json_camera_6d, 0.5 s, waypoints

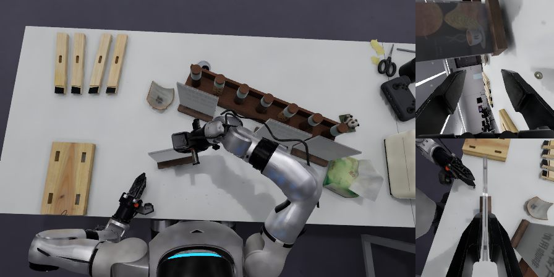R -75 27 655, -65 28 71, -20 -96 19, 6. L -200 123 753, 37 -84 40, -19 35 92, 55. Camera 849, 5 -20 -98
{"right": {"position": [-0.075, 0.027, 0.655], "rotation": [-0.732, 0.018, -0.681, -0.203, -0.960, 0.192], "gripper": 0.006}, "left": {"position": [-0.200, 0.123, 0.753], "rotation": [0.910, 0.414, 0.028, -0.189, 0.354, 0.916], "gripper": 0.055}}

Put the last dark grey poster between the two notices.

{"right": {"position": [0.075, 0.011, 0.657], "rotation": [-0.704, -0.411, -0.579, 0.355, -0.910, 0.213], "gripper": 0.000}, "left": {"position": [-0.200, 0.123, 0.753], "rotation": [0.910, 0.414, 0.026, -0.188, 0.356, 0.915], "gripper": 0.056}}
